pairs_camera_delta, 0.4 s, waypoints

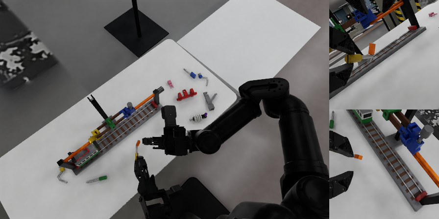R -65 136 903, -47 9 88, 88 0 47, 28. L -123 229 918, -38 -57 73, -33 82 47, 16. Camera 1053, 0 -39 -92

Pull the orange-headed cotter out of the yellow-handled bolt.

R: position x=-40 y=+16 z=+19 rotation rx=-9.1 ry=+4.7 rz=+11.4 grip=+1 | L: position x=+0 y=+0 z=+0 grip=-16
